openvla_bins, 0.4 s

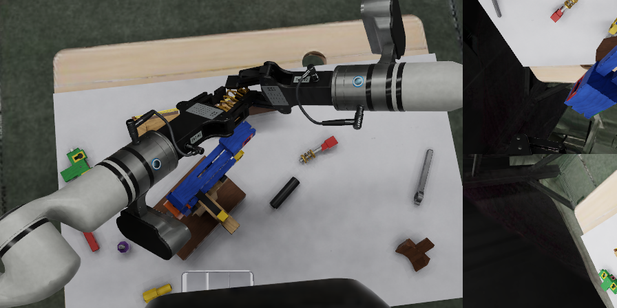R 12 -90 715, -88 -5 47, 40 46 79, 26. L 0 -75 710, 62 -50 61, -78 -28 56, 38. Camera 1018, 0 -19 -98

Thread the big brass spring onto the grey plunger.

128 128 128 128 128 128 0 108 136 105 133 128 140 156
